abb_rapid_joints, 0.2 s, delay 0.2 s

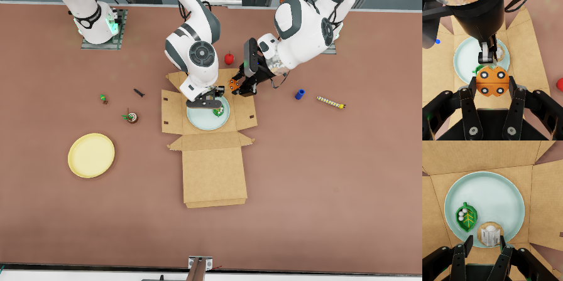R joints 56 36 -4 -100 14 129 45, 361 0 65, -17 1 -98, -2 -100 0, 57. L joints 17 7 -60 -141 -68 158 108, 366 108 162, -1 -62 -79, -100 2 0, 55. Camera 838 29 927, -32 -1 -95, -2 100 0
T_ROB_R: MoveAbsJ [56.0,35.5,-3.9,-99.8,13.6,129.2,44.8], vmax, fine, tool0;
T_ROB_R: g_MoveTo 56.9;
T_ROB_L: MoveAbsJ [16.7,7.3,-60.3,-140.9,-67.5,157.7,108.5], vmax, fine, tool0;
T_ROB_L: g_MoveTo 55.2;

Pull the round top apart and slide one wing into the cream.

T_ROB_R: MoveAbsJ [50.5,20.4,0.7,-117.7,28.9,145.4,29.3], vmax, fine, tool0;
T_ROB_R: g_MoveTo 45.4;
T_ROB_L: g_MoveTo 41.4;
